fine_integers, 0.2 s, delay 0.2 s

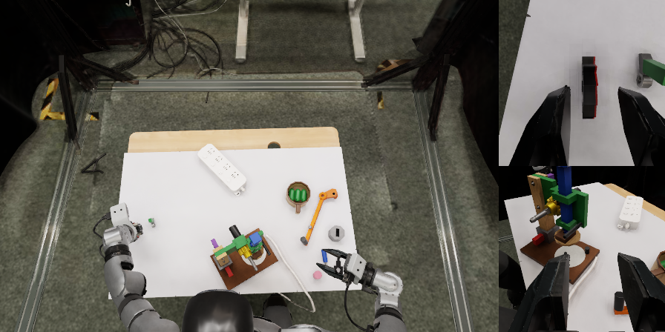R 195 -239 220, 44 86 -25, 89 -45 0, 36. L 321 332 68, 33 8 -94, 32 -95 4, 35. Camera 65 -42 1196, 38 0 -92, -3 -100 -1
19530,-23876,21994,-17712,-10856,-13744,3574,32137,33213,6769,-30312,-5042,-5424,3497

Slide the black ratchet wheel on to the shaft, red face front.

19525,-23871,21987,-17712,-10853,-13740,3674,31630,34229,6686,-29921,-4907,-5064,3466
